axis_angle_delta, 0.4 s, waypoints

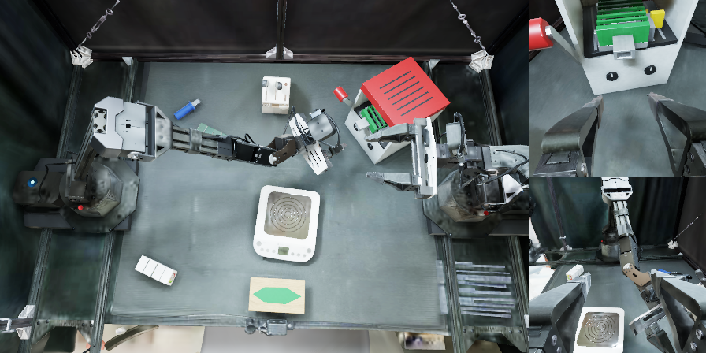R 6 -165 312, 3 100 2, 100 -3 -1, 63. L 140 -146 97, 41 -81 -42, -90 -44 -3, 47. Camera -250 27 990, 30 1 -95, 2 -100 0

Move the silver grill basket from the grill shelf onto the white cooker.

right position: 0.0 0.0 0.0; rotation: 0.13 0.61 0.78 0.1
left position: 0.0 -0.4 1.7; rotation: -1.00 -0.03 -0.02 1.7; gripper: 4.6
